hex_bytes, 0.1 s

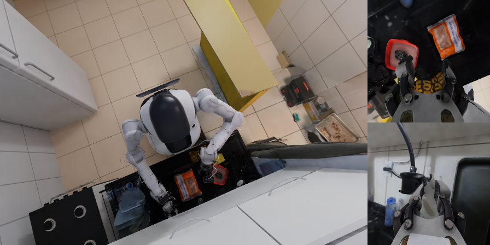R -51 1240 -366, 56 -63 -54, -76 -13 -64, 25. L 155 1385 -106, -2 81 -58, -100 0 4, 68. Camera 1631, 0 98 20, 100 0 0

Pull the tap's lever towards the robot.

done
